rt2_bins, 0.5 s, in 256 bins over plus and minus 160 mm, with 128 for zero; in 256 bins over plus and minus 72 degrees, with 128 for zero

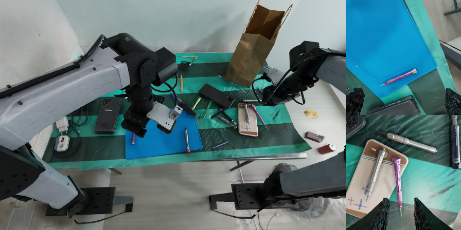R 322 -370 101, 18 0 -98, 27 -96 5, 29. L 208 83 162, -9 1 -100, -90 43 9, 86. Camera -5 14 609, 48 -3 -88, -3 -100 1

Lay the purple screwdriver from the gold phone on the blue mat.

0 129 127 122 128 129 129 180 146 221 172 111 117 217 1
